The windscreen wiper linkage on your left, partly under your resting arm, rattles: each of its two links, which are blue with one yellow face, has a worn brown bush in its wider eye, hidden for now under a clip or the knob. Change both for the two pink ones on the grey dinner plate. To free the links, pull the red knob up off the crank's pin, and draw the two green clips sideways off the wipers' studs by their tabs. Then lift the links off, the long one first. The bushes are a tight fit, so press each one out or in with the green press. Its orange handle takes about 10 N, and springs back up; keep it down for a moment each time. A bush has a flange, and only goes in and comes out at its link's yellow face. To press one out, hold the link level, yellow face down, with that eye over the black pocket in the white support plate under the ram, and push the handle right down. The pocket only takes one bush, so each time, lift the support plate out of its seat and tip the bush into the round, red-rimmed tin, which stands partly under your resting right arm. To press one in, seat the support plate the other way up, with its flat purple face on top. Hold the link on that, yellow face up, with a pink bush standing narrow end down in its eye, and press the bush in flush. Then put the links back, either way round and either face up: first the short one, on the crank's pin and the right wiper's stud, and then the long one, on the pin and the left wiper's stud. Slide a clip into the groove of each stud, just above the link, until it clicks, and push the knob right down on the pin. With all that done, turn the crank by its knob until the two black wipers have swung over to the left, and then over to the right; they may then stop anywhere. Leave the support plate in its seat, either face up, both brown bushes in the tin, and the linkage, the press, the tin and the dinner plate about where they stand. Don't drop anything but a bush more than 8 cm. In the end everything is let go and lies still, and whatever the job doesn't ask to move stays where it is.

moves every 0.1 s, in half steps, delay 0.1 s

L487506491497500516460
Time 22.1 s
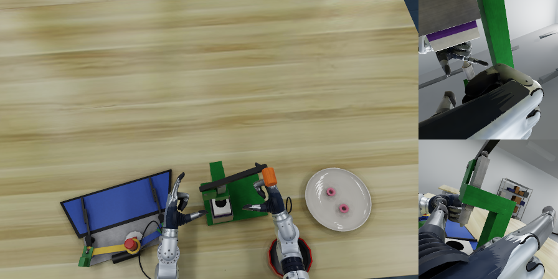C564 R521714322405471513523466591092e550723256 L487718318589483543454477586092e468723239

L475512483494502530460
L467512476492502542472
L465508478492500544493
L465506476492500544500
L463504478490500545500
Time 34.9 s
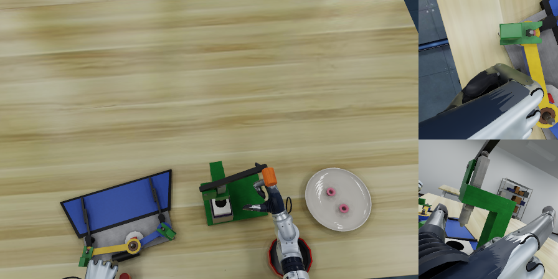C564 R521714322405472513523466591092e550723256 L428739269484599503516500599036e443689206

L452442541503510474500
L454452537509498479500
L460466530511492485500
L469476522508492492500
L471488514504490494500
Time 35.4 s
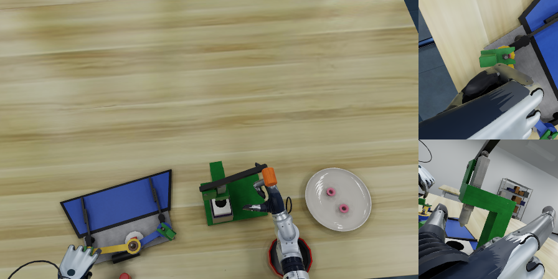C564 R521714322405472513523466591092e550723256 L420731276498600504523496597036e435682218

L472496510504490496500
L474498509504490498500
L476500505502490498500
L476498507502492500500
L476498507502492498500
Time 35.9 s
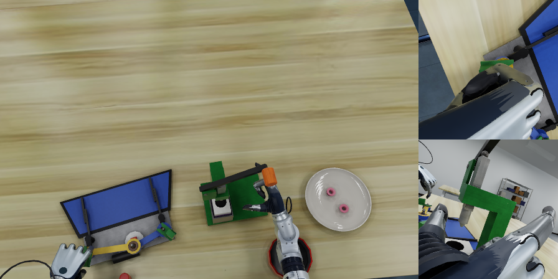C564 R521714322405472513523466591092e550723256 L416731277500600505517495598036e434683221

L478498507504492498500
L482498505502494500500
L486496505
L490494503
L492492504
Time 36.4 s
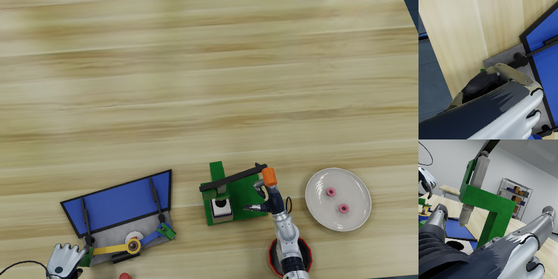C564 R521714322405472513523466591092e550723256 L413732278501600505513495599036e433683223

L494490506
L494490506
L494492506
L496494504
L498496502
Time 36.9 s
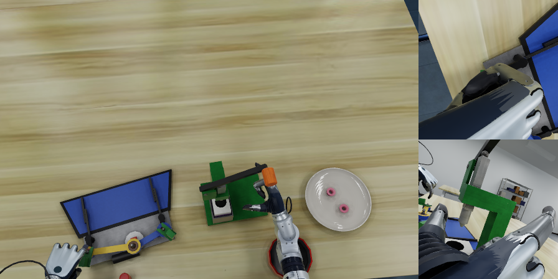C564 R521714322405472513523466591092e550723256 L412732278500600505513495599036e433683223

hold
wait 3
L500506500
L502512500
L502514500
L500520496
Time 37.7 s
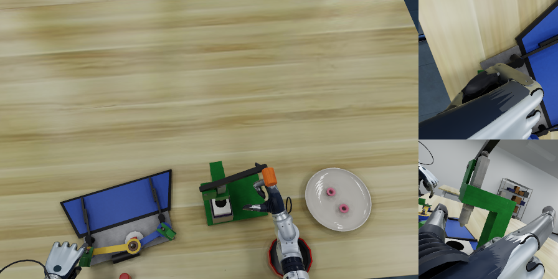C564 R521714322405472513523466591092e550723256 L412731279500600507513493599036e433683223

L500522498
L500520496498498498500
L500522494
L500522494
L502522494
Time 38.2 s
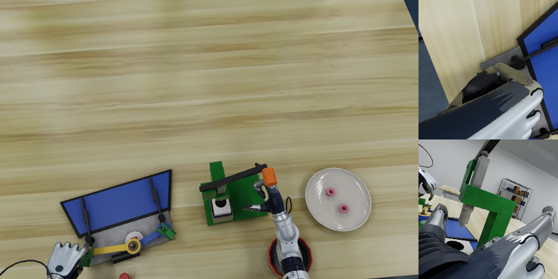C564 R521714322405472513523466591092e550723256 L412734279501600507513493599036e433685224

L500516494
L500510496
L500508496
L500506496
L500506496
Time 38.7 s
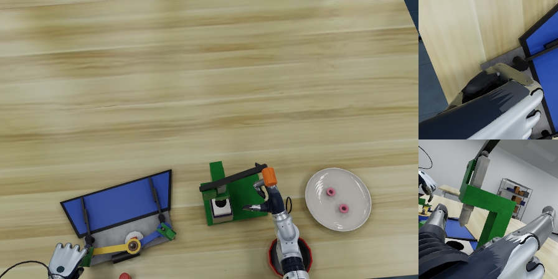C564 R521714322405472513523466591092e550723256 L412736279501600507512493599036e433686224

L500504498
hold
hold
hold
L500502500500500500461
L500502500500500500461
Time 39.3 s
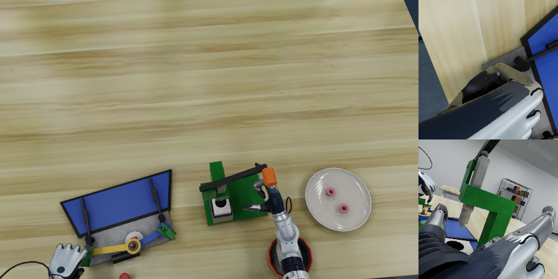C564 R521714322405472513523466591092e550723256 L413736279501600506513494599021e433686224

L500500500500500500483
L500500500500500500483
L500500500500500500483
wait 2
L498500494
L497500486
L497500484
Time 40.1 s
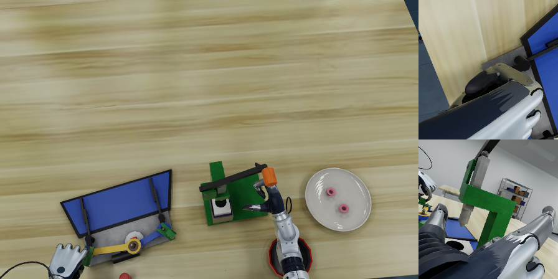C564 R521714322405472513523466591092e550723256 L413736278501600507513493599021e433686224

L497498486
L499498486
L499498486
L499498486
L499498486
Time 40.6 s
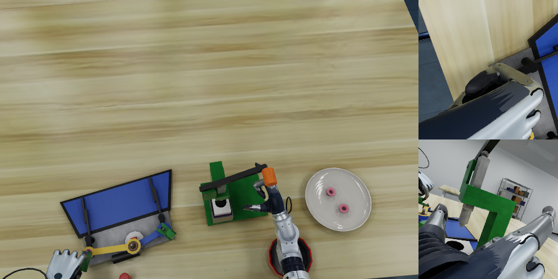C564 R521714322405472513523466591092e550723256 L411736275501600506511493599021e434685222

L499498486
L499498486
L499494486
L499488488
L499476488502500498490
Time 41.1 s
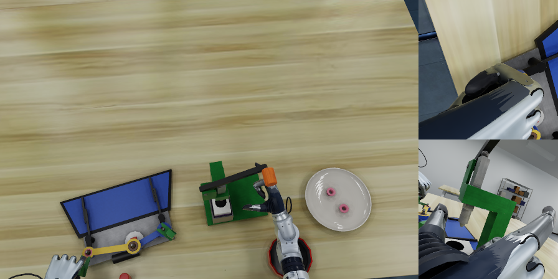C564 R521714322405472513523466591092e550723256 L411736272501600506511494599021e434684221

L499464488504500496490
L497470480509494487490
L496480472511488483490
L496520472511478483490
L501552478509472487490
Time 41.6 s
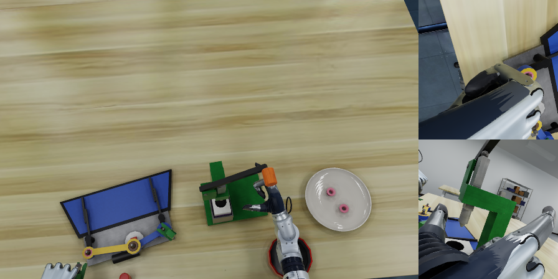C564 R521714322405472513523466591092e550723256 L411733267507599508507491599021e435683218

L501566486508472492490
L511558487496482504490
L519546489489492513490
L524532499489498517490
L518522505493498514490
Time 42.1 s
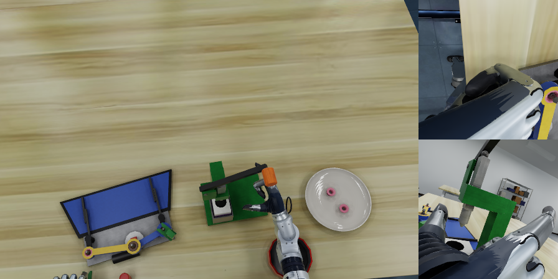C564 R521714322405472513523466591092e550723256 L413745263507599510491491599021e439690213

L514516503493498512490
L508510500494500508490
L504510498
L502514498
L502518498
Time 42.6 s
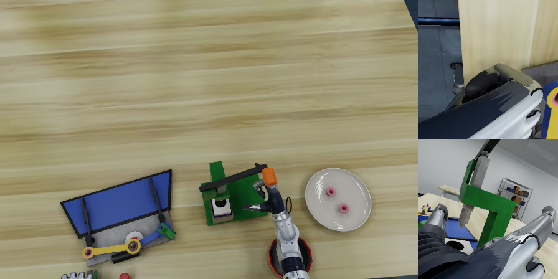C564 R521714322405472513523466591092e550723256 L415748264500600507492493599021e440692210

L500520494
L500518494
L502512494
L502506494
L502504496
